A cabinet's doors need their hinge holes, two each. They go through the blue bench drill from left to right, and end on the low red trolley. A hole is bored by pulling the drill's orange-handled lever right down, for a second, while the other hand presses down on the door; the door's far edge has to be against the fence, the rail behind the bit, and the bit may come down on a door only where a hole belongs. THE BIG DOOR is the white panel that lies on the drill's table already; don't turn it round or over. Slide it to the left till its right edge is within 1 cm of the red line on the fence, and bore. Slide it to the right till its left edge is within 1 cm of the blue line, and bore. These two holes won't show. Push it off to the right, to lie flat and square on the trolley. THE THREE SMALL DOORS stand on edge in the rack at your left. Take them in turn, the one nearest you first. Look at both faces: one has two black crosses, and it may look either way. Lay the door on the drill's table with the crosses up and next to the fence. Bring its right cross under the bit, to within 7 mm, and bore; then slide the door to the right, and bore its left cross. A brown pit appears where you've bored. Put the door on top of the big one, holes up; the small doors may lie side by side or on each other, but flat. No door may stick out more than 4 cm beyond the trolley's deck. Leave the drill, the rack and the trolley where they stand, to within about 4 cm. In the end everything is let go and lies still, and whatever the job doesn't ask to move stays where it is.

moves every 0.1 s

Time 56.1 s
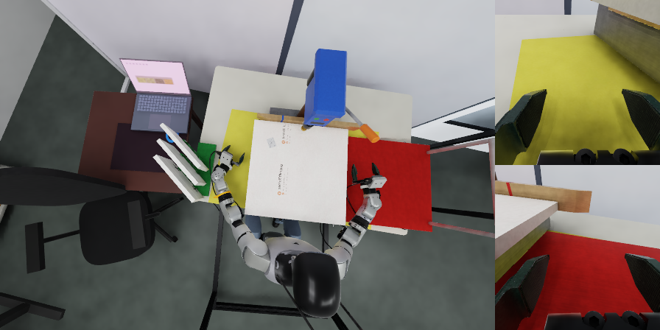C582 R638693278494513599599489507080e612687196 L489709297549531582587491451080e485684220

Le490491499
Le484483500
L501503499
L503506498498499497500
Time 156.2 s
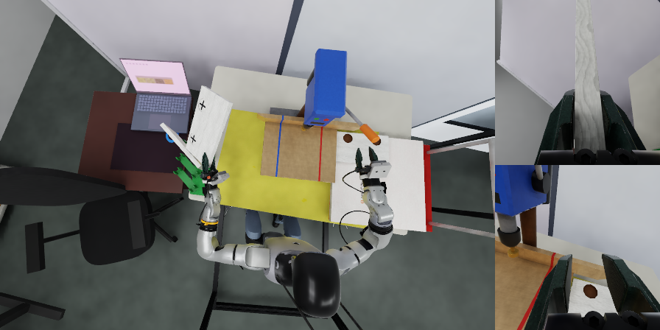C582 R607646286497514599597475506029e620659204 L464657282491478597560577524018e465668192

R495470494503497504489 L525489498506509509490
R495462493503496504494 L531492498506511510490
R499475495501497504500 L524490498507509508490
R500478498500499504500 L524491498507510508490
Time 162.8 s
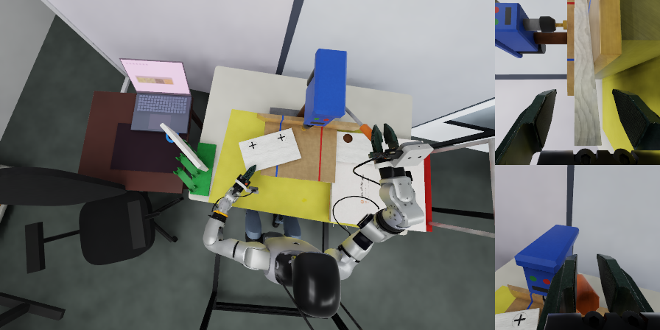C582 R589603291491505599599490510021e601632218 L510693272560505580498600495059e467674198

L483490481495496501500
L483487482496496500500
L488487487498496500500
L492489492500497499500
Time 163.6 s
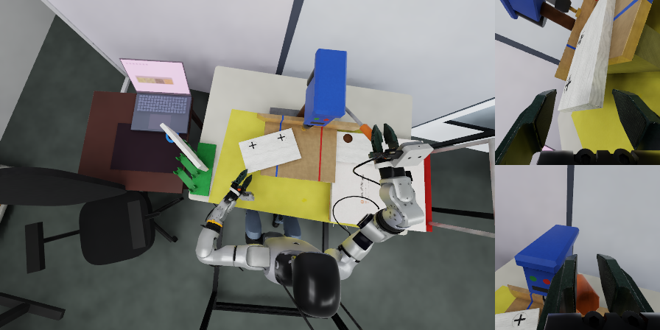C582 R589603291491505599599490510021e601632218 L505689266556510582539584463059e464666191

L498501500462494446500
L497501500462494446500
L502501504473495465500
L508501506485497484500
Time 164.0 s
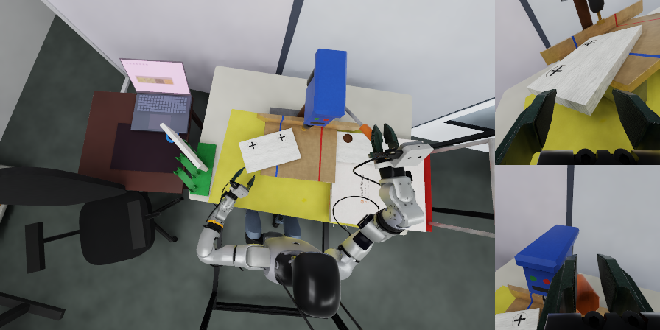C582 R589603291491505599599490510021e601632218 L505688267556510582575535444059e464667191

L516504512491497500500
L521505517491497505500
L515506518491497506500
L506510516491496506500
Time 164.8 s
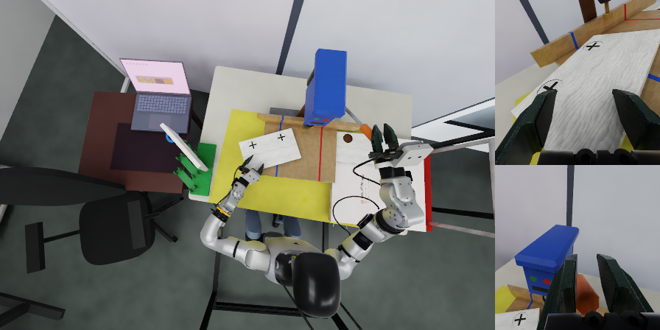C582 R589603291491505599599490510021e601632218 L514685281552524582576531442059e468668205

L500514527488497508500
L499515527488497508500
L499514526489497507500
L498513524490497507500
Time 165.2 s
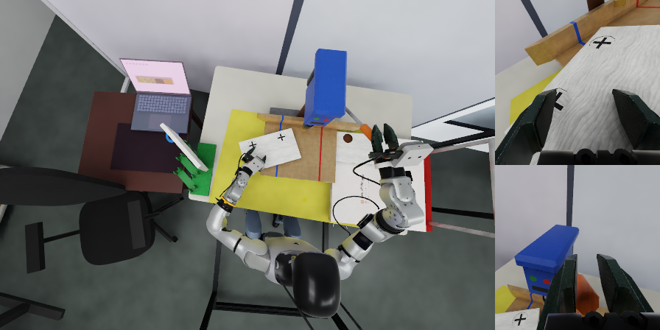C582 R589603291491505599599490510021e601632218 L517686291550536579575528440059e473670215

L497512521491498507500
L496512519492498507500
L495510514493498506500
L494510510495498505500
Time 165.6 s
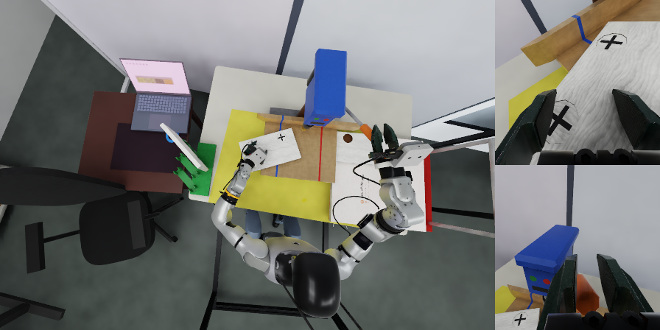C582 R589603291491505599599490510021e601632218 L518687297548543576574527438059e477669221

L494510504496498504500
L494509501497498503500
L492508492496496501500
L490507485495495499500
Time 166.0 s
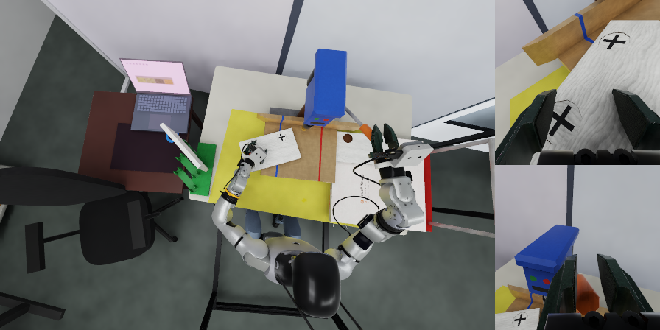C582 R589603291491505599599490510021e601632218 L517687297547544577575527439059e477668221

L489505484493493496500
L490504488493493495500
L488502498492490491500
L485499507492488488500
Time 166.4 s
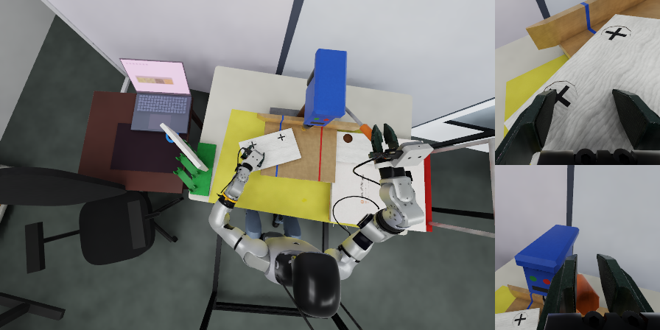C582 R589603291491505599599490510021e601632218 L514688293544547577582515444059e475669219

L482496513492485486500
L480492516492484485500
L482489516493485485500
L484490516494486486500
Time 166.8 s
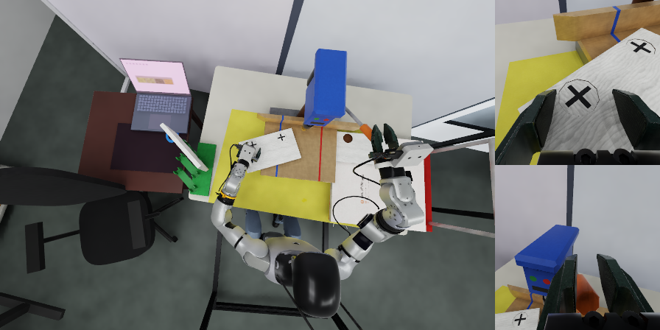C582 R589603291491505599599490510021e601632218 L508687298538548579591495459059e476669221

L487493511496489490500
L489494509496491492500
L491493509497493492500
L492493509497493492500
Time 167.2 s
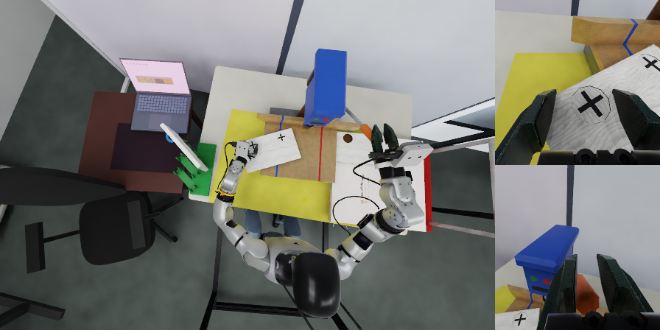C582 R589603291491505599599490510021e601632218 L505686300535548580594485468059e478669222

L492494508497493493500
L494495506498495495500
L494495506499495495500
L494495506498494495500
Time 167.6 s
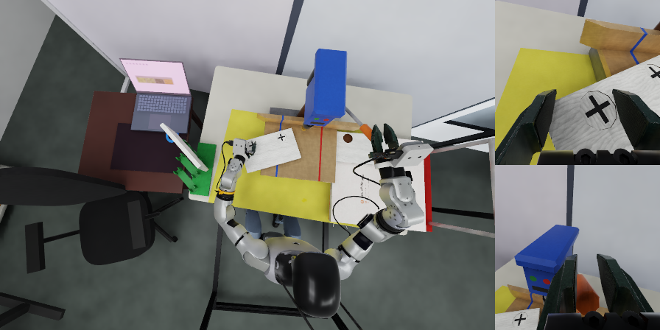C582 R589603291491505599599490510021e601632218 L503686302532549581594477477059e479669224

L496494505499496496500
L498495503
L499496502
L500496502
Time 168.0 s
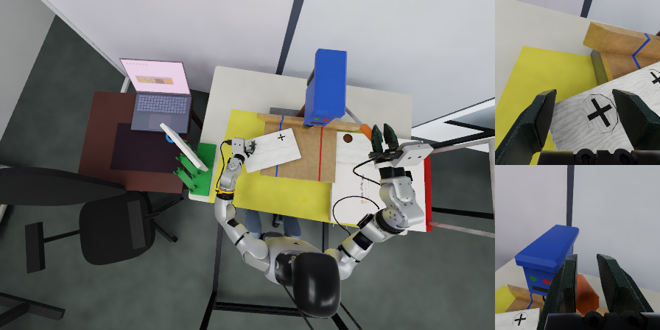C582 R589603291491505599599490510021e601632218 L502685303531550581594474479059e480668224

L500496502
L500496502
L500496502
L500495502
L501495502
L501496502
L500496501
L500496501
L500496502
L502496496503502502500
L503496491504504504500
L508495480508509508500
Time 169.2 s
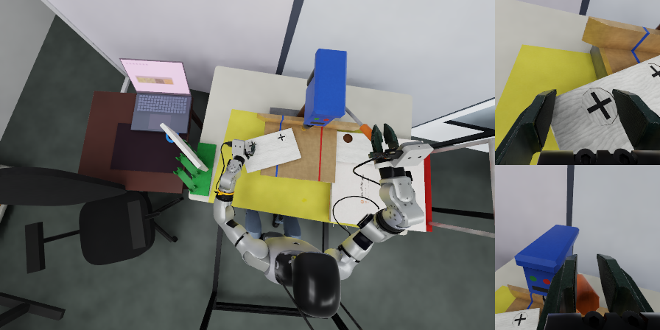C582 R589603291491505599599490510021e601632218 L502686300532550581594477476059e478669222

L511492474512512511500
L514491469514515513500
L516488469515516513500
L515487469515516513500
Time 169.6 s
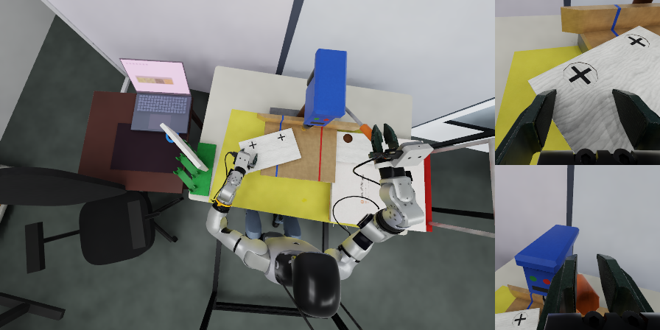C582 R589603291491505599599490510021e601632218 L506687288539546580591495459059e471670212

L515487469516515513500
L514487469516515514500
L514488469516515514500
L512488473515514512500
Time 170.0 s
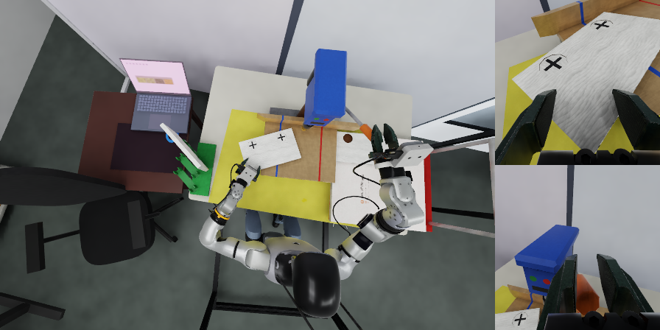C582 R589603291491505599599490510020e601632218 L510687276546543578581516444059e466667203

L511489476514513511500
L507497488511509507500
L504506498508505504500
L499510508505501502500
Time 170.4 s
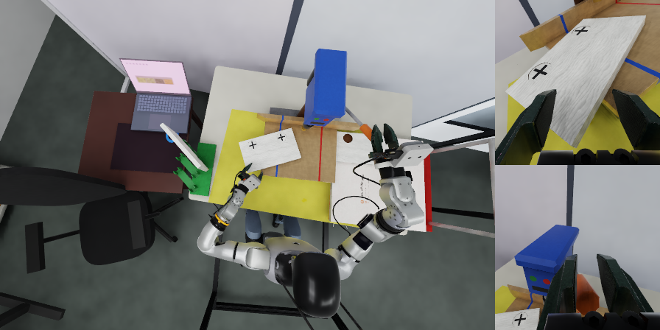C582 R589603291491505599599490510020e601632218 L513687271551537578574527438059e465666199

L495514511501499503500
L493509516499499504500
L493507519497498504500
L495506523496497504500
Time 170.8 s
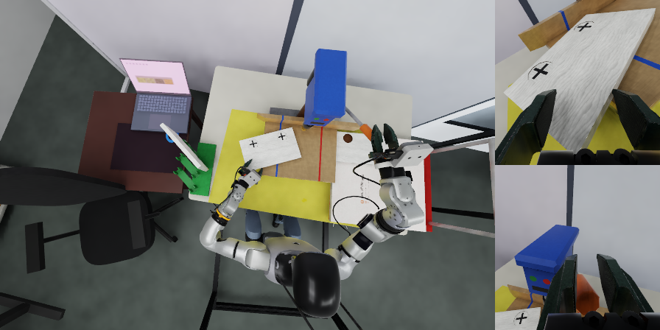C582 R589603291491505599599490510020e601632218 L513688277550539577573528438060e467669203

L498506527497497503500
L500508529497497504500
L500508530497497504500
L499509530496497504500
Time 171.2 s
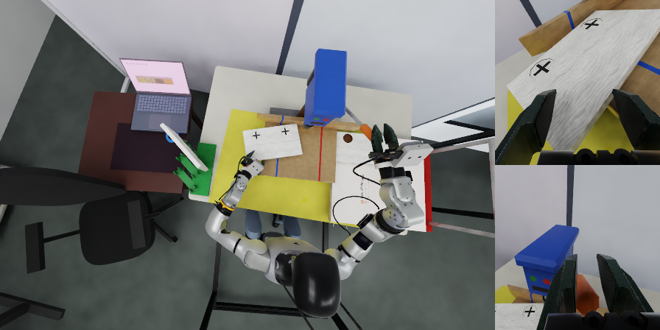C582 R589603291491505599599490510020e601632218 L516688286549541577574528438060e472671212

L499508530496497504500
L499506526497497504500
L498507521497498504500
L497506517497498504500
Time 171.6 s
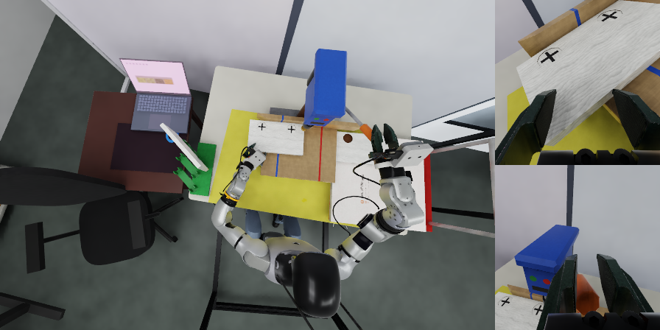C582 R589603291491505599599490510020e601632218 L517688294548544576574527438060e476671219

L497506514497499504500
L497506510499498503500
L497505509501496502500
L494504502501494501500
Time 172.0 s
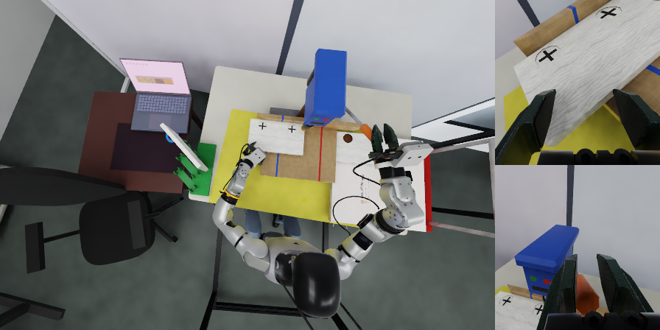C582 R589603291491505599599490510020e601632218 L517688295550548573571525435061e478670221

L492503496500493499500
L492501491498491496500
L489500488495491495500
L491489498497491490500
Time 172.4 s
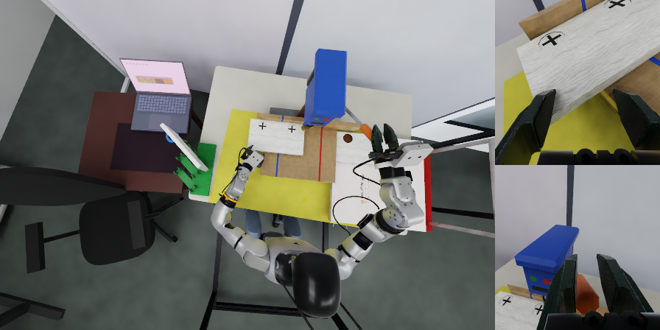C582 R589603291491505599599490510020e601632218 L514690292544548576579520442061e476672219

L488488508496488487500
L484489515494486485500
L482490516493484485500
L482490517493484485500
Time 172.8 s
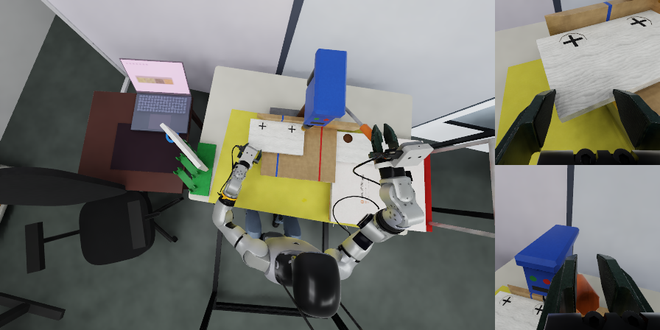C582 R589603291491505599599490510020e601632218 L510688296540547578588504453061e477672220

L484491515493486486500
L487493511495490489500
L489495509496491491500
L491495508496492492500
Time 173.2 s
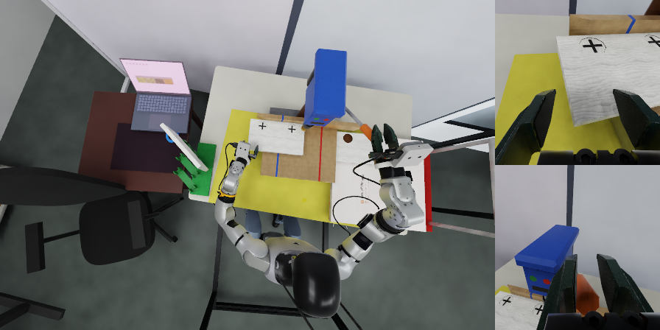C582 R589603291491505599599490510020e601632218 L506686300535548580593486467061e479672222

L492494508497493493500
L493494507497493493500
L495496506498495495500
L495495506498495495500
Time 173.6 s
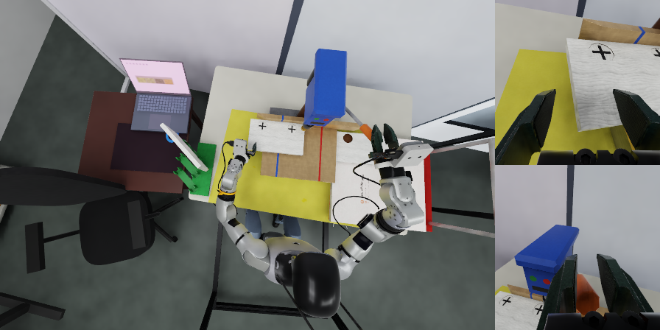C582 R589603291491505599599490510020e601632218 L503686302533549581594478475061e480671224

L494495506498495495500
L496495505499496496500
L498496503500498498500
L500497502
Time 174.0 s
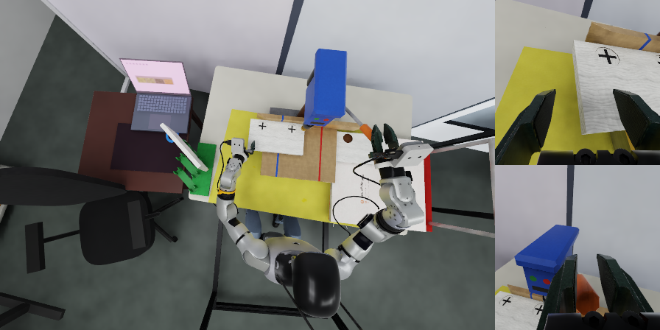C582 R589603291491505599599490510020e601632218 L502685303531549581594474479061e481671225

L501497502
L501496502
L501496501
L502496501
L502496501
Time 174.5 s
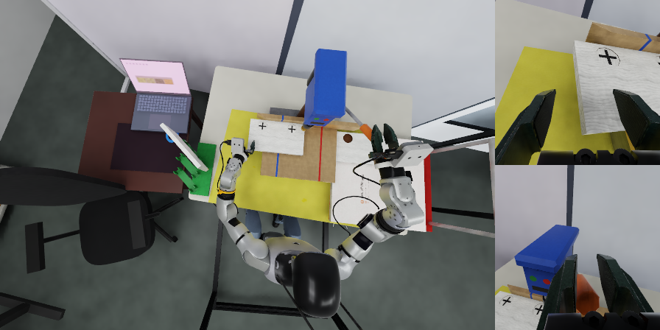C582 R589603291491505599599490510020e601632218 L501685303531549581594474480061e481671225

L502497501
L502497501
L502497501
L502497501
L502496501
L502497501
L505501502500500500500
L509505502
L514510503499500499500
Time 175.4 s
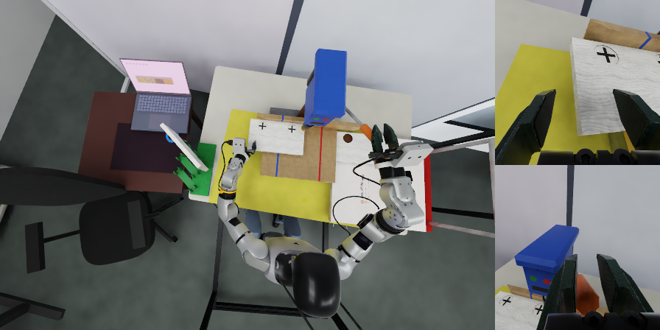C582 R589603291491505599599490510020e601632218 L504687303531550581594473480061e482672225

L517513504
L520509502
L519505501500501501500
L521500500501503502500
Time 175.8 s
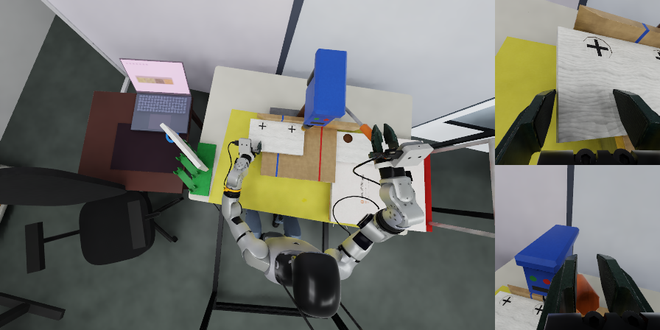C582 R589603291491505599599490510020e601632218 L509690303532550580594471480061e485675226

L524499500501504502500
L531497500501506501500
L534497499501508500500
L525497500501506500500
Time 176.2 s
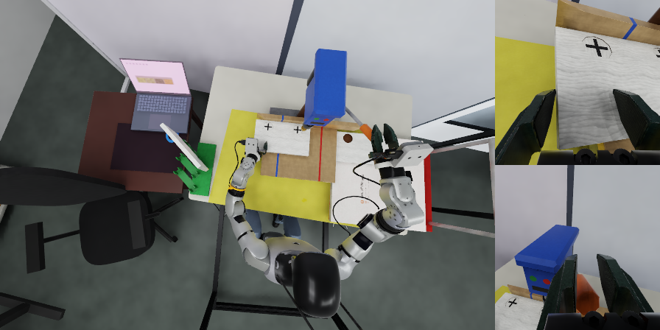C582 R589603291491505599599490510020e601632218 L516691304534551579593472478061e488675228

L519497500501505500500
L518497500501504500500
L519497500501504500500
L515496500501504501500
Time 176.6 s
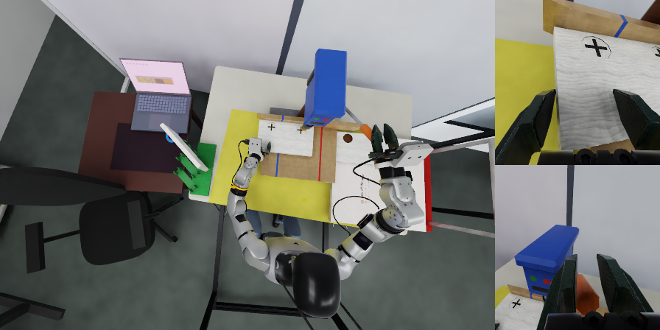C582 R589603291491505599599490510020e601632218 L521691304536551578593472475061e490676229

L511496500501503501500
L509497500
L508497500
L508496500
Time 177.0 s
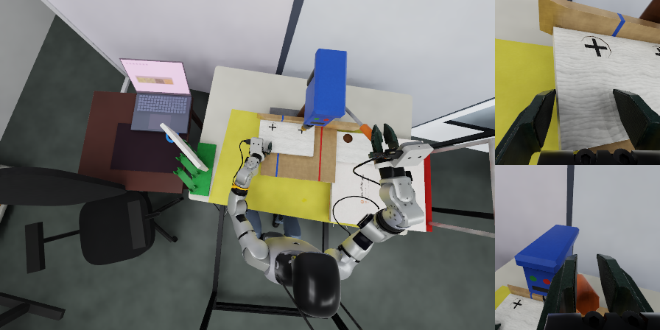C582 R589603291491505599599490510020e601632218 L521691304536551578593472475061e491676229

L508496500502503500500
L507496500502503500500
L505496499504505503500
L502495498505506505500
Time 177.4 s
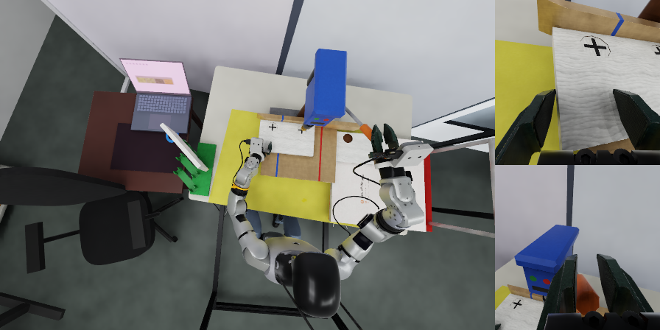C582 R589603291491505599599490510020e601632218 L521691303537551578593473474061e490676229

L502495499505505505500
L500495499505505505500
L498496499506505506500
L499497500505504505500
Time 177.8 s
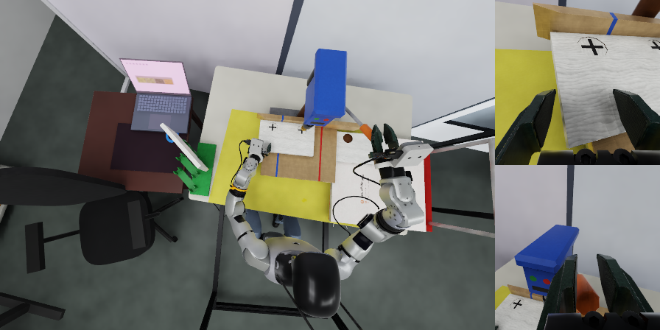C582 R589603291491505599599490510020e601632218 L521690303539549578592480467061e488675228

L501497501503502503500
L501498501
L501498501
L501498501
L501498501
L501498501
L501498501
L501498501
